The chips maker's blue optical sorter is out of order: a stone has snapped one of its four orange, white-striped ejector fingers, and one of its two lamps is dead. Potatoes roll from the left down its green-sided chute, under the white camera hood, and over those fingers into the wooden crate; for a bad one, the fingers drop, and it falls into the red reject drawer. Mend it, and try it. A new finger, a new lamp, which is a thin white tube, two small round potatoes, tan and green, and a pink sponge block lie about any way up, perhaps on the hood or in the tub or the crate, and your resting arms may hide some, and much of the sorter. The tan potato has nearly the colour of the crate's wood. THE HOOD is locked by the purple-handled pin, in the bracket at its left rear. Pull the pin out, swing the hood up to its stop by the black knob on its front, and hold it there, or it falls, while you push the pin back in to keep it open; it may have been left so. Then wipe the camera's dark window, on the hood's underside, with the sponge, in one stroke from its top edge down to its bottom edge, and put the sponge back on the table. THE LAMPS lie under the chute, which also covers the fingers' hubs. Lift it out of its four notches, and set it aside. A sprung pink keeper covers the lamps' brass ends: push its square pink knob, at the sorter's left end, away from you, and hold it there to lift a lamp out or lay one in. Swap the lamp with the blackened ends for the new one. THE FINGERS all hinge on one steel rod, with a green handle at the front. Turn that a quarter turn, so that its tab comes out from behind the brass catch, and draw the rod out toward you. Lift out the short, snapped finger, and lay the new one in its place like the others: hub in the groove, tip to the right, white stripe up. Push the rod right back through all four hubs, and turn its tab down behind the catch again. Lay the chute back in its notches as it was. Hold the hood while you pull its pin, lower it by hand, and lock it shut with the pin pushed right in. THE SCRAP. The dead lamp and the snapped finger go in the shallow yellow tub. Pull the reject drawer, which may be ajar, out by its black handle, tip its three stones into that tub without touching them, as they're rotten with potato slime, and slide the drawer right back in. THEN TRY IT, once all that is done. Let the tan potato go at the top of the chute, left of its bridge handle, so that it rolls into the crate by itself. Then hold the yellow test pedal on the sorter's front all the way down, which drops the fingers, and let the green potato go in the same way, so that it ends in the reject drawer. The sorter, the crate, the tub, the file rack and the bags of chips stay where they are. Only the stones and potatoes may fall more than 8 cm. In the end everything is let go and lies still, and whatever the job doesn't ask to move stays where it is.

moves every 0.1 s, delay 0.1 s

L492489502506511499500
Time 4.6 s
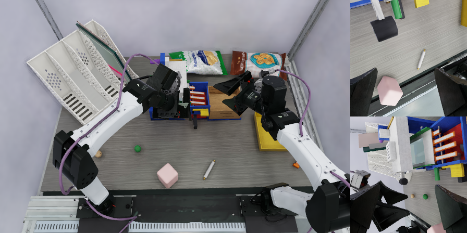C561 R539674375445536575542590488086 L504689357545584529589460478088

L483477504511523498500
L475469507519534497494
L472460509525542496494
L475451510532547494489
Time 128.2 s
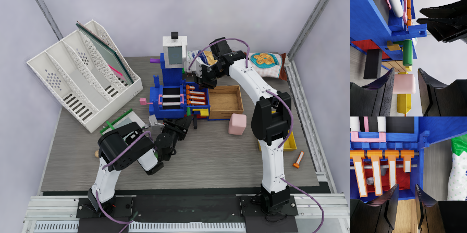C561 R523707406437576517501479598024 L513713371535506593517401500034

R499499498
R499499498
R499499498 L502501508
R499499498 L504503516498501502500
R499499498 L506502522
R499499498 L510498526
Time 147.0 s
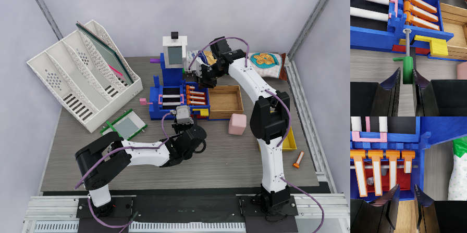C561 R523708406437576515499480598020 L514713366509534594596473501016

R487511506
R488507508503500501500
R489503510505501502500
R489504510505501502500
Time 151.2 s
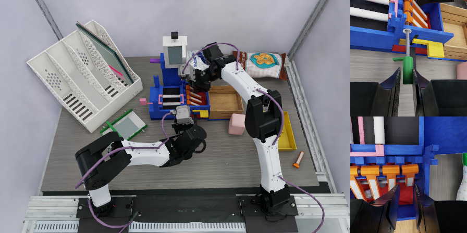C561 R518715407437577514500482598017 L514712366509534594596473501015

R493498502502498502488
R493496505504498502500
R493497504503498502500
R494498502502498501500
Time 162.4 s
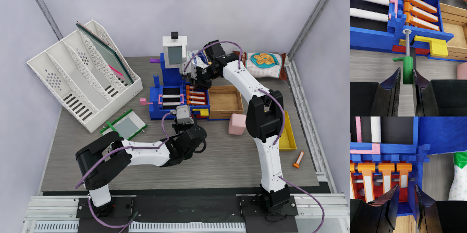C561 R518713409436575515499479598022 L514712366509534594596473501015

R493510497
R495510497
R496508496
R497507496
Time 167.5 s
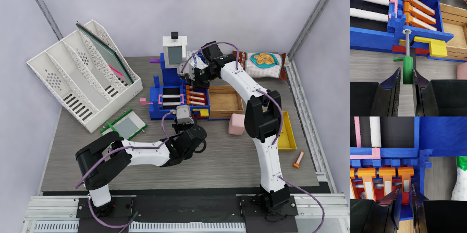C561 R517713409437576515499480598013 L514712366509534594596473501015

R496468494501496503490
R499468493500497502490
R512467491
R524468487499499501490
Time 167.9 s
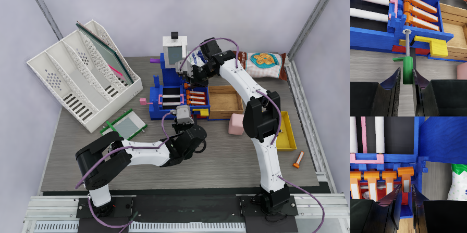C561 R515709408436576514498480598013 L514712366509534594596473501015

R537466483
R547457480499501501490
R561454485501503501490
R568456487502504501490
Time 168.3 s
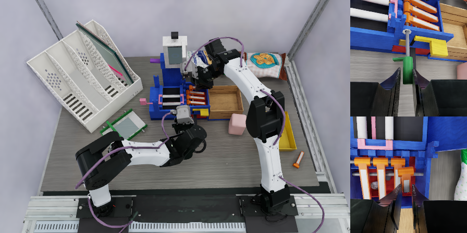C561 R524707404438578511499484599013 L514712366509534594596473501015

R573470486501505500490
R576485484499506499490
R579493484500507497490
R580494487503507495490
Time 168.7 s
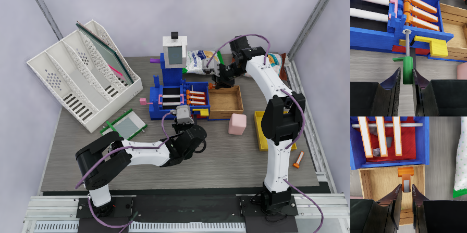C561 R544706403441579515506486599013 L514712366509534594596473501015

R578491482504507496490
R576489478505506496490
R573490471504507496490
R571493466503507496490
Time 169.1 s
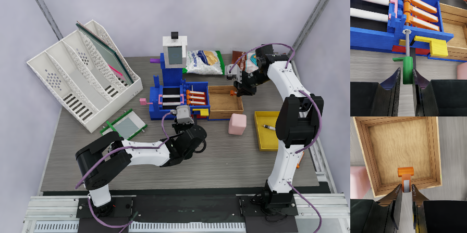C561 R567712397445582517516490598013 L514712366509534594596473501015

R567496460502507496490
R565498455501507496490
R560499450500507497490
R556500446500507497490
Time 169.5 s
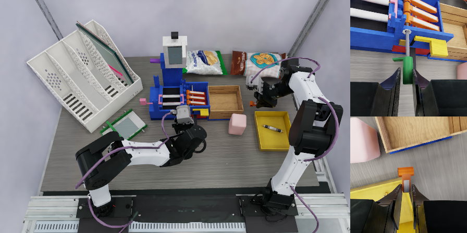C561 R587716385448583519526494596013 L514712366509534594596473501015

R549502441499507498490
R544504437499507498490
R532517448498504499490
R522531459498502499490
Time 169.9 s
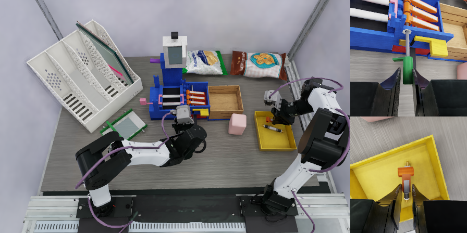C561 R602722367450584521536498593013 L514712366509534594596473501015

R512532477
R506529488
R507515497
R507505499
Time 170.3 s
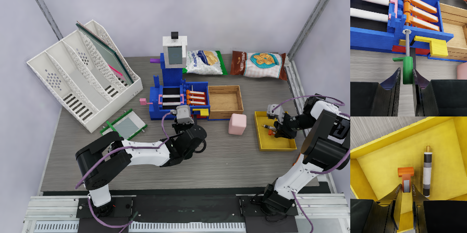C561 R605733359450584520538501593013 L514712366509534594596473501015

R506498498501500499515
R505496495499500500515
R503496493498500500513
R502496492
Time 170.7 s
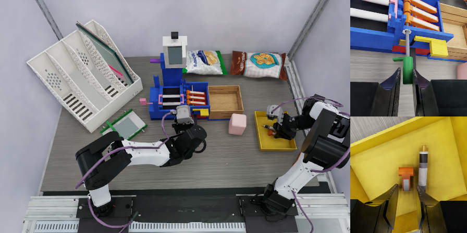C561 R606734361451584522537498593025 L514712366509534594596473501015

R502495492
R503495492
R503495492
R505477495500500499500
R507460498501501499500
R508447495499506498500
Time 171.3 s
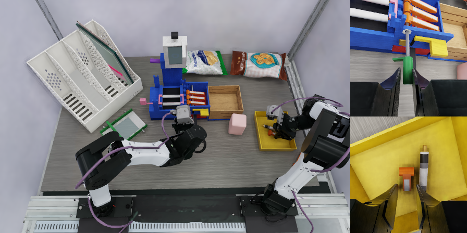C561 R605733360450584520537499593026 L514712366509534594596473501015

R510437492499511497500
R515451476496525496500
R519471462492537495500
R523485454491546496506
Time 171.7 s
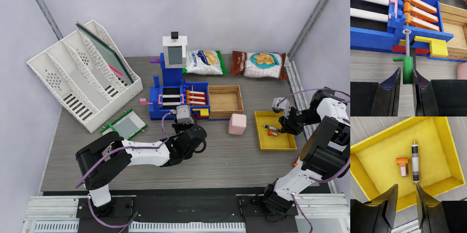C561 R609721360456585528547495588026 L514712366509534594596473501015

R524492455491550496506
R525490462494552496507
R526489468497553495500
R524490469500554495500
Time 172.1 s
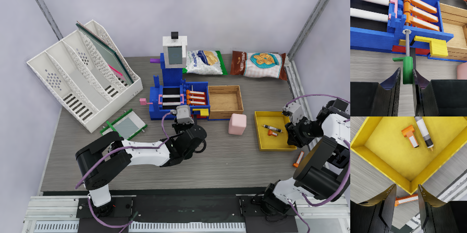C561 R614719347473589536580500560033 L514712366509534594596473501015

R523491470502554496500
R522493472504554497505
R522493474506554497505
R521494476509554498500
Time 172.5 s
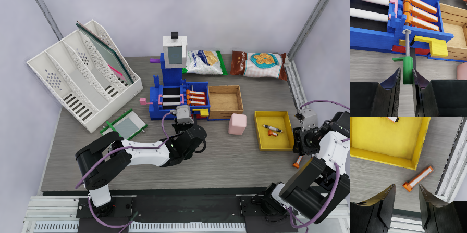C561 R619718337496590544599497515036 L514712366509534594596473501015

R521494477511554498500
R521497481513551498500
R521499484514548497500
R519512492510536498500
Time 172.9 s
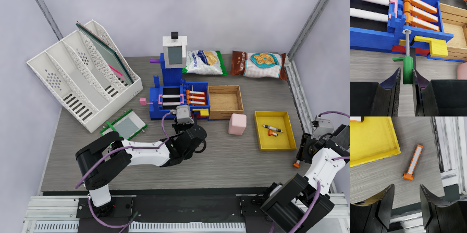C561 R622719330519586548595497467038 L514712366509534594596473501015

R517521498506526499500
R516516502504516499500
R515506503503510497500
R514493505504506495500
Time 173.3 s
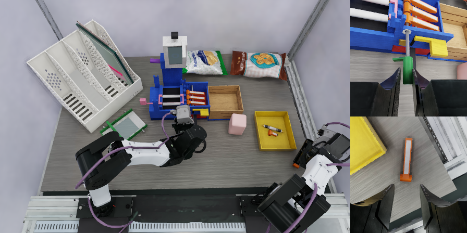C561 R623727327526586544584502446038 L514712366509534594596473501015

R512489507504503494500
R509491504503503495500
R509491503503503496500
R509491503503503496500
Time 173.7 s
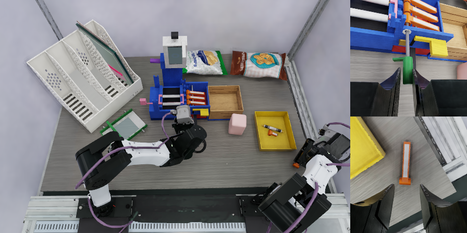C561 R624727328528585546584502445038 L514712366509534594596473501015

R508492503502502496500
R508492502502502496500
R508491502502502496500
R508492502502502496500
R508492502502502496500
R508492502502502496500
R508492502502502496500
R508492502502502496500
R508492502502502496500
R507492502502502496500
R506494502502502497500
R504496502
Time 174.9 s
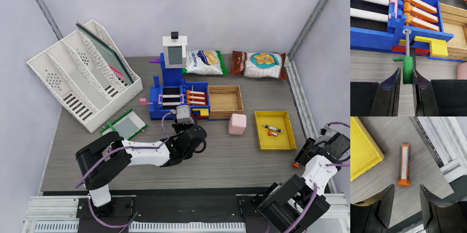C561 R625725329531583547583500444038 L514712366509534594596473501015

R503497501
R502498500
R502498500
R502498500
R501498501
R501498501
R501498501
R502498500
R502498500
R502498500
R498508502500501500500
R496517503499503500500
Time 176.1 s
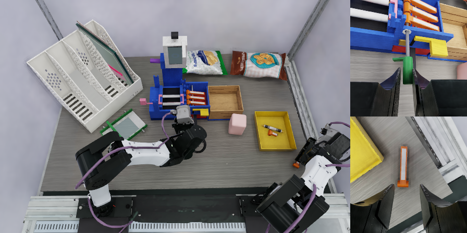C561 R626725329532582547583500444038 L514712366509534594596473501015

R495521503499503500500
R493526502498503501500
R496523501499503501500
R498519502
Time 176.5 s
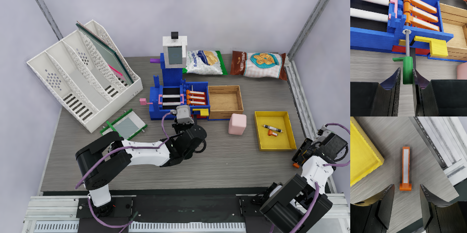C561 R625730330533583546581500442038 L514712366509534594596473501015

R499516501
R499514502
R499514501
R498515501
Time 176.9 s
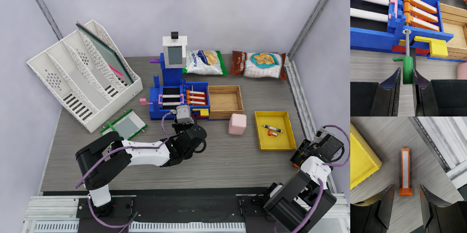C561 R625733331534582546580500440038 L514712366509534594596473501015

R497515500
R497513500
R497510500
R496507499
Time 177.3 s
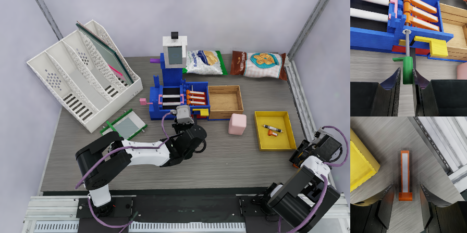C561 R626735331534582546580500440038 L514712366509534594596473501015

R495506498
R494506497
R494507497
R494507497
R494507497
R494507497
R494507497
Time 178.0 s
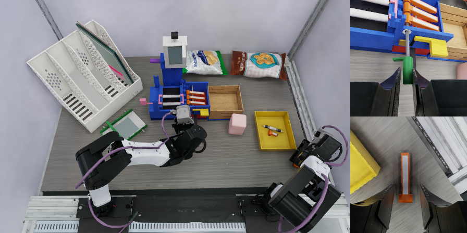C561 R626736332535581546580500440038 L514712366509534594596473501015

R495506497
R497504497
R499502498
R499502498
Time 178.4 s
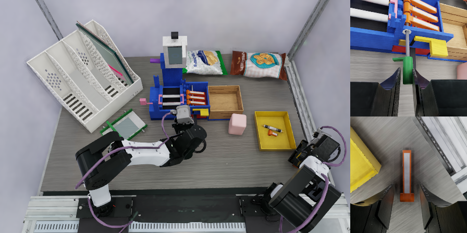C561 R625736331534582546580500441038 L514712366509534594596473501015

R499502498
R499502498
R499503498
R499502498
R499502498
R498502498
R498502498
R498502498
R498502498
R498503498
R498502498
R498502498
R498502498
R498502498
R498502498
R498502498
R498502498500500501462
R498502498500500501462
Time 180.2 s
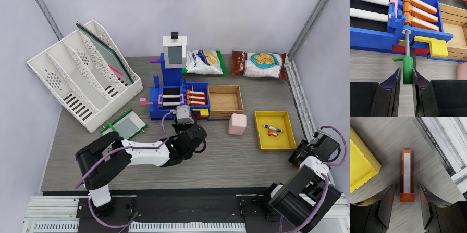C561 R625736331534582546580500440032 L514712366509534594596473501015

R498502498500500501475
R498502499500500501480
R498502498500500501480
R498502498500500501480
R499488500
R500473501
R495458501
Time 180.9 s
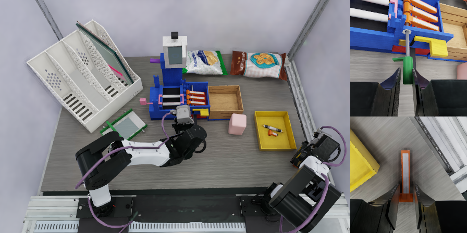C561 R625736331534583545580499440021 L514712366509534594596473501015

R492445503
R481448503
R467459499
R451467494
